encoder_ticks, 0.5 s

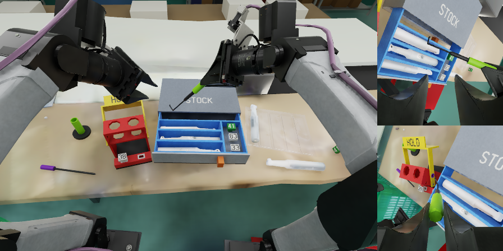R joints 12 89 91 -39 -39 15, 361 -30 300, 46 75 -47, 48 -66 -58, 17. L joints -10 71 83 -56 10 -60, 305 117 306, 68 -30 -67, 44 -57 69, 35. Camera -69 -6 628, 64 3 -77, 7 -100 2
2189,3065,3078,1602,1599,2218,17,1936,2853,2996,1415,2165,1367,35

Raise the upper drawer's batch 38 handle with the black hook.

2219,3117,3217,1404,1660,1887,0,1941,2851,3011,1414,2152,1381,36
